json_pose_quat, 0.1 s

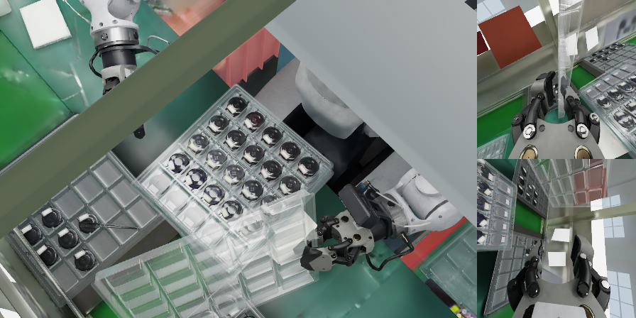R 412 -120 314, 51 80 -33, 46 7 89, 57. L 337 222 272, 94 -33 0, -31 -88 -35, 9. Camera 515 257 1150, -23 -25 -94, -73 68 0
{"right": {"position": [0.412, -0.120, 0.314], "rotation": [0.063, 0.363, 0.730, 0.576], "gripper": 0.057}, "left": {"position": [0.337, 0.222, 0.272], "rotation": [0.005, -0.664, 0.240, -0.708], "gripper": 0.009}}

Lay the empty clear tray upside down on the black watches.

{"right": {"position": [0.406, -0.086, 0.316], "rotation": [0.075, 0.288, 0.753, 0.587], "gripper": 0.054}, "left": {"position": [0.334, 0.218, 0.271], "rotation": [0.130, -0.605, 0.365, -0.695], "gripper": 0.000}}
